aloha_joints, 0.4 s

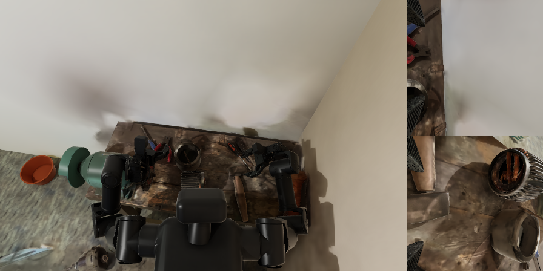R joints -22 -28 4 -91 16 12 100, 446 -196 68, -4 70 -71, 100 6 0, 95. L joints -19 31 15 -135 110 83 69, 484 227 267, 86 -17 -48, -19 -98 0, 95. Camera -141 -29 1297, 54 3 -84, 3 -100 -1
[-0.339, 0.546, 0.255, -2.362, 1.919, 1.449, 1.199, 1.00, -0.379, -0.492, 0.075, -1.595, 0.279, 0.204, 1.747, 1.00]

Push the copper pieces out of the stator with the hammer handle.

[-0.339, 0.546, 0.255, -2.362, 1.919, 1.449, 1.199, 1.00, -0.397, -0.501, 0.086, -1.570, 0.278, 0.185, 1.759, 0.99]
